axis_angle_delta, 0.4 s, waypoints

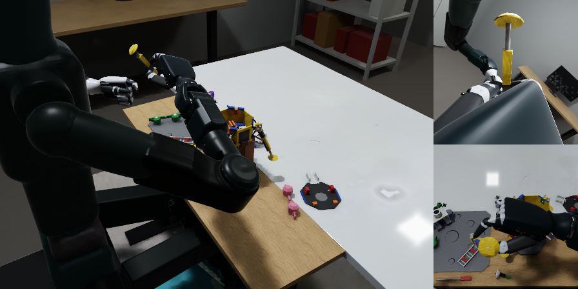R 282 91 353, -41 91 -7, 67 35 65, 11, tips -31 66 212, -23 95 206, -28 67 143, -46 80 131, -69 90 130. L 269 225 223, 27 -94 21, 96 23 -19, 26, tips 7 71 218, 1 117 214, 16 74 153, 34 84 140, 58 94 142. Camera -34 -789 747, 42 69 -58, 85 -52 -1

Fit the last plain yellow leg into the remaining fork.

right position: -0.9 -4.1 4.1; rotation: -0.21 -0.97 0.15 27.0; gripper: 0.0; index: 0.0 0.0 0.0; middle: 0.0 0.0 0.0
left position: 0.0 0.0 0.0; gripper: 3.3; thumb: 0.0 0.1 0.0; index: 0.0 0.0 0.0
